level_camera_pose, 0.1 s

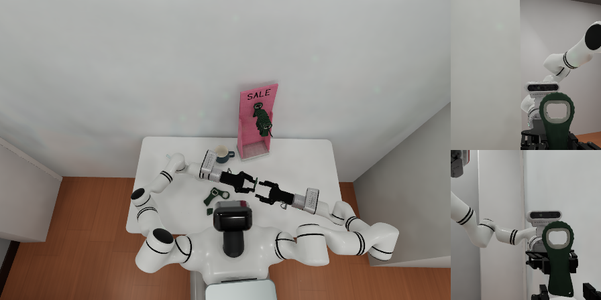R 132 1047 349, -95 -1 31, 31 0 95, 50. L 99 1018 357, 95 0 -30, -30 0 -95, 29. Camera 1411, -1 89 46, 100 1 0
R533762337405499531531500595050 L525754339595500470470500405029

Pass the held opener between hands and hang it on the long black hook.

R528762338405496530530502596051 L525754339595500470470500405000
